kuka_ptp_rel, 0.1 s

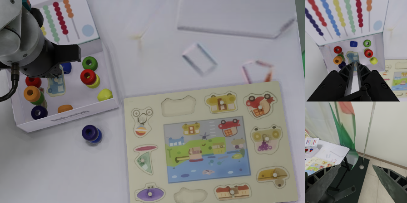R joints 11 34 -11 -120 66 33 31, 354 -396 328, 75 31 -58, 38 -92 0, 78. L joints -6 -37 36 -88 -152 43 46, 415 288 94, 0 1 -100, 10 -99 -1, 6. Camera 154 6 858, 27 13 -95, 4 -99 -12

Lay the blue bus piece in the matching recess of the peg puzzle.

L: PTP_REL {A1 0.16, A2 -0.69, A3 -0.30, A4 -0.88, A5 2.99, A6 1.60, A7 -1.76}
L: GRIP(0.0)
